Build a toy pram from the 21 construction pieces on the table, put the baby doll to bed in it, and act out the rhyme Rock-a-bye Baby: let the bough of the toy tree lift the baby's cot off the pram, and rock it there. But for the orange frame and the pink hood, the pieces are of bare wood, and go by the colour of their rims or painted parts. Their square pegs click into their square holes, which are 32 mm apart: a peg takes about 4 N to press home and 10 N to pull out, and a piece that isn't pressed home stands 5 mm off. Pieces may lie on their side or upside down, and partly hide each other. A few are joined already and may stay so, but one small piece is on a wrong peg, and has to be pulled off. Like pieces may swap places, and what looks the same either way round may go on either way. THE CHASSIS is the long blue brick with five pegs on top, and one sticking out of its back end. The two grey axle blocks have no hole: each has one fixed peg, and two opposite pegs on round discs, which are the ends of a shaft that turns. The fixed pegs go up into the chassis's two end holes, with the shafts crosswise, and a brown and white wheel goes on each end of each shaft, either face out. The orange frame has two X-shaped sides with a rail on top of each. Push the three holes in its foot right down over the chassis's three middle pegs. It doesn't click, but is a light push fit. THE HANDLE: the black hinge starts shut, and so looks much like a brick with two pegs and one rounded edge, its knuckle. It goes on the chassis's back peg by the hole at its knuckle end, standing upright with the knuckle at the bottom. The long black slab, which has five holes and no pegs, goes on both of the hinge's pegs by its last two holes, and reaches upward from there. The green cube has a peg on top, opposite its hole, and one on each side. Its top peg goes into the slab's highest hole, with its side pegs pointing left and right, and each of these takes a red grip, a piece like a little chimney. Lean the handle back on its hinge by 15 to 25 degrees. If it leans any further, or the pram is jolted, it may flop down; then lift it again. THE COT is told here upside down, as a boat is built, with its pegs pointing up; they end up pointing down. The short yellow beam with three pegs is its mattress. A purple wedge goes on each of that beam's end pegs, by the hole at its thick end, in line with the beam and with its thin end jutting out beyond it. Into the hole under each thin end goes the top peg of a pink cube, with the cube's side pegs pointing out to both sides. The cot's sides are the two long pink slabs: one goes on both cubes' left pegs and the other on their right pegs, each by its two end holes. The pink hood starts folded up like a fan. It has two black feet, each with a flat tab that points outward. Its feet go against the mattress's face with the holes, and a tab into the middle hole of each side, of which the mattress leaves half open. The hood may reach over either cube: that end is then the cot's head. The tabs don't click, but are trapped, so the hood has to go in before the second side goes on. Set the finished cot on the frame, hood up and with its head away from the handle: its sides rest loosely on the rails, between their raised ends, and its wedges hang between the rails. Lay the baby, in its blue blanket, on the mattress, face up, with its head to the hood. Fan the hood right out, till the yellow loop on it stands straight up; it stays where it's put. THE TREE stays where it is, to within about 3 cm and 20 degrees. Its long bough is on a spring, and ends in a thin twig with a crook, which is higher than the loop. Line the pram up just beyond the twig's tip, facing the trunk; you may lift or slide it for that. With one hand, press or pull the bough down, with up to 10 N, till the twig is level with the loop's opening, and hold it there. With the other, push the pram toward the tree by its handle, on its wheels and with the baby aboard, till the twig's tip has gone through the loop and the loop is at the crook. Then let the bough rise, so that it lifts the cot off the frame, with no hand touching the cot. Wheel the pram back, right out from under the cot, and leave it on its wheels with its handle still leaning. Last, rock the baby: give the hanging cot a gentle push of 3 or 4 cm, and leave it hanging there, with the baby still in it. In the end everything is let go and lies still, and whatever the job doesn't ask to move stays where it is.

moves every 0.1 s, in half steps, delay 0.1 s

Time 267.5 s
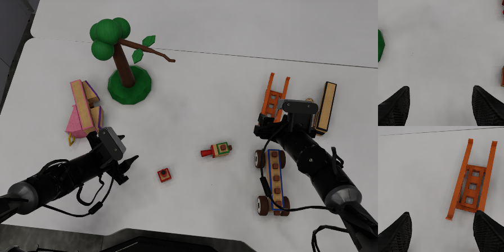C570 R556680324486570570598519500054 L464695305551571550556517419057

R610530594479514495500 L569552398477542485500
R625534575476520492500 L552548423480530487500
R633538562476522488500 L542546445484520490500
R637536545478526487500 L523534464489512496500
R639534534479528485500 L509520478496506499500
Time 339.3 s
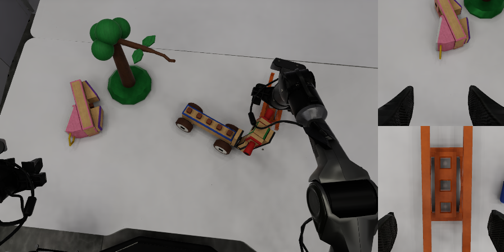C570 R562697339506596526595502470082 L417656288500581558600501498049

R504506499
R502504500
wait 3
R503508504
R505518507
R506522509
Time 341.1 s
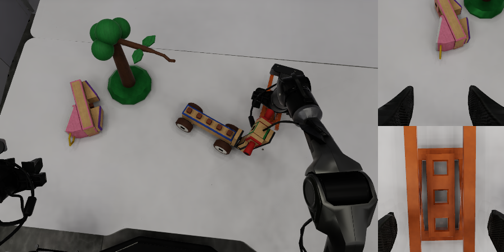C570 R564708341507597525595501469082 L417656288500581558600501498049

R499510504
R499506504
hold
hold
R500496502
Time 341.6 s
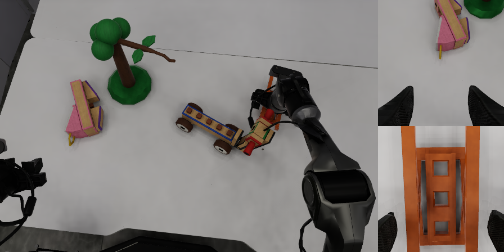C570 R564710341507597525595501469082 L417656288500581558600501498049

R500496502
R500498502
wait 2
R500498502500500500464
R500498502500500500464
R500498502500500500477
R500498500500500500489
R500498500500500500489
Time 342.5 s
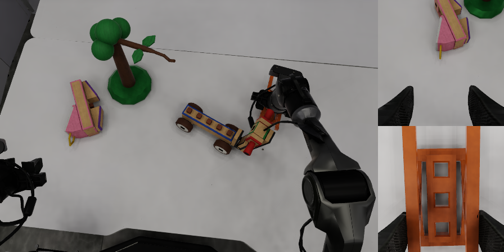C570 R564710341507597525595501469058 L417656288500581558600501498049

R500498500500500500489
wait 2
R500492500
R498486500
R498472498
R498462498
R496452499
R492446499
R492460499
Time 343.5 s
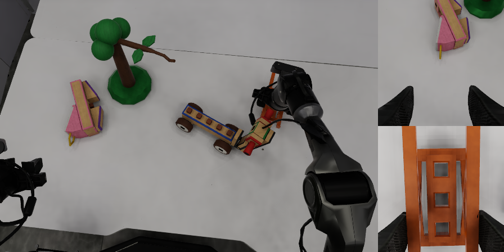C570 R564705341507597524595501468058 L417656288500581558600501498049

R491476497
R491488497
R491492497
R491492497
R491492497
R492492499
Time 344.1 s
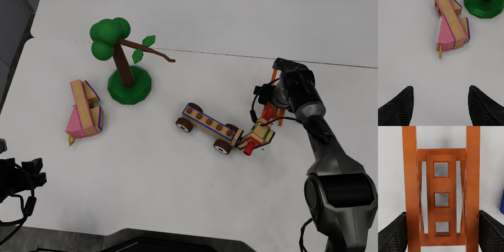C570 R565702341508597525595501468058 L417656288500581558600501498049

R494494499
R496498499
hold
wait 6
R499476508504500501490
R501450516508500501490
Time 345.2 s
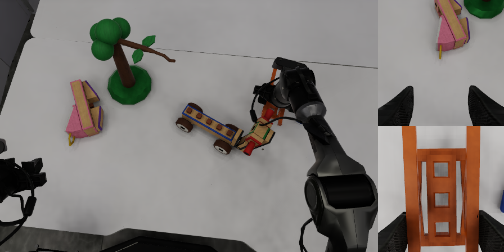C570 R564701341507597525595501468058 L417656288500581558600501498049

R496420537518498501490
R492398554527496502490
R473386557530482499490
R455382550528468498490
R429398527521448493490
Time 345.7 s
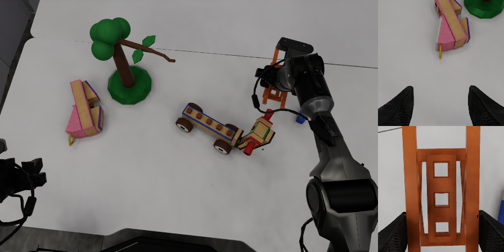C570 R562684350505592539596506474058 L417656288500581558600501498049

R413412512517436489490
R404432493510428486490
R400446486508424485490
R403454477507422483490
R404460471507422483490
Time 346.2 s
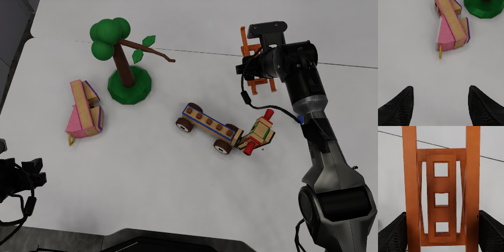C570 R544668351491588546598499520058 L417656288500581558600501498049

R407466464508422485490
R409472460508422485490
R415490449502424486490
R421510438497428484490
R447550423484444486490
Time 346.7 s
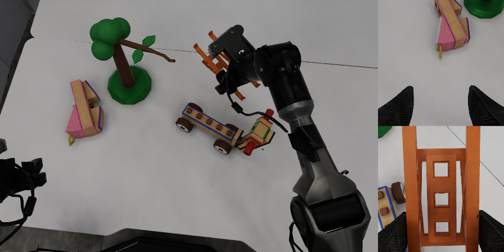C570 R525663343476588540572488568058 L417656288500581558600501498049

R470582416471458486490
R494594422468476489490
R507594428468488489490
R504576451479496493490
R497562470488500498490
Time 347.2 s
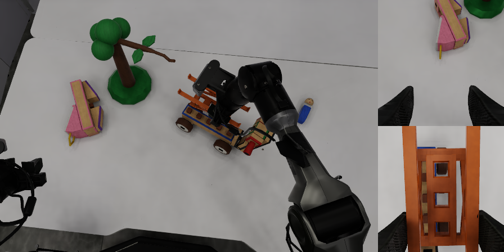C570 R521678327477596517553498585058 L417656288500581558600501498049

R492536489
R494516499
R497504505
R497502505
R497502505
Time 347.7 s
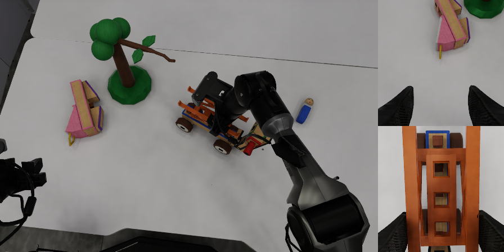C570 R520684324478597513553500585058 L417656288500581558600501498049

R499502504
R498502502
hold
hold
hold
hold
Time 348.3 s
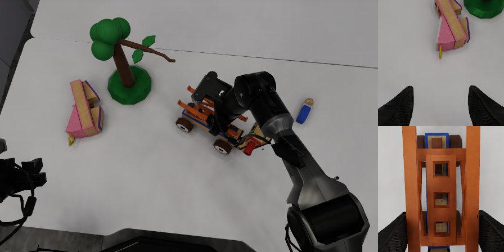C570 R520684324477596514553500585058 L417656288500581558600501498049

R498506498
R498512498
R498512498
R496512499
R493514497
R493512497
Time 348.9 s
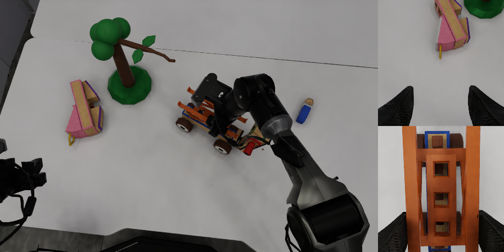C570 R520686324477596514553500585058 L417656288500581558600501498049

R495512497
R498512498
R498510500
R498506500
R498504500
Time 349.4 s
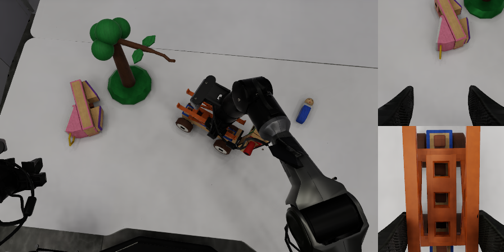C570 R519687324477596515553500585058 L417656288500581558600501498049

R498504500
R498504500
R498504500
R498504500
hold
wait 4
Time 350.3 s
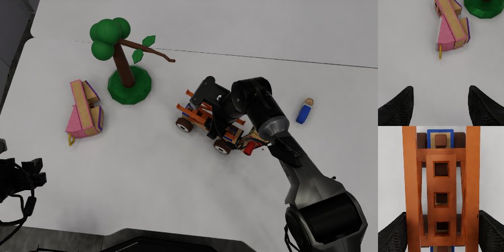C570 R519688324477596514553500585058 L417656288500581558600501498049

hold
R500500500
R500504500
R502506500498500498490
R502508500
R502510500
R502510498
R501512496
R503518493496500499490
R505524491
R506528489493500497490
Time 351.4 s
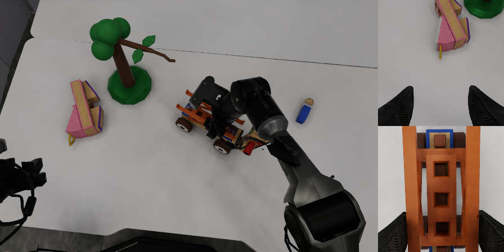C570 R519689324477596514553500585058 L417656288500581558600501498049

R508534487493498495490
R510538484491498495490
R512538484491498493490
R512536484489498494490
R511536482489500494490
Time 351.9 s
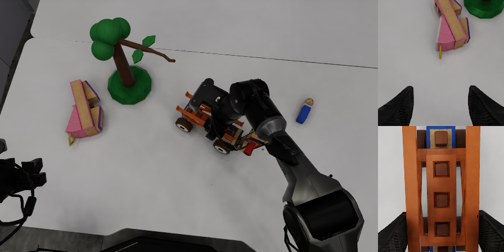C570 R519691324477596513553501585058 L417656288500581558600501498049

R513540480489500494490
R513546480487498492490
R515550477485498492490
R514556475485498492490
R516560473483498493490
R518566471482498491490
R517568469480498491490
R519574467480498489490
R519578465478498489490
R520584462476498488490
R522588460476498488490
R500500500500500500490
hold
R502508498
R504510497
R504510497498500498519
R504510497498500498519
R504510497498500498513
R504506497
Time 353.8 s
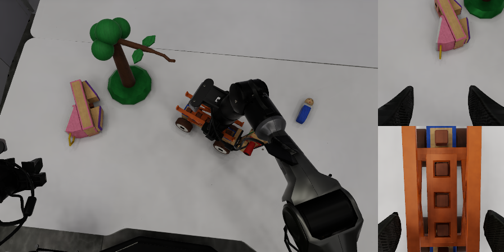C570 R519692324477597513553501585075 L417656288500581558600501498049

R502504498
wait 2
R510478496 L527498520505510493506
R517456493 L553496542508518485506
R519432495502500500500 L577492565513526478500
R518412499504500501500 L590490579516528473500
